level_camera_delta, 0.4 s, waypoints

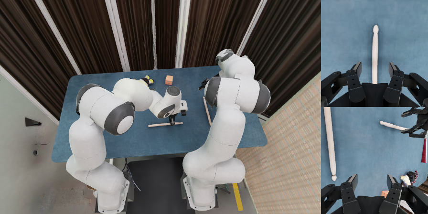R 287 980 725, -63 78 -5, -77 -63 -7, 58. L 64 1064 543, 0 100 1, 9 1 -100, 55. Camera 1135, 0 86 52, 100 1 0

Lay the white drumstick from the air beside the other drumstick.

R500500500500500500501 L505535502500500500501
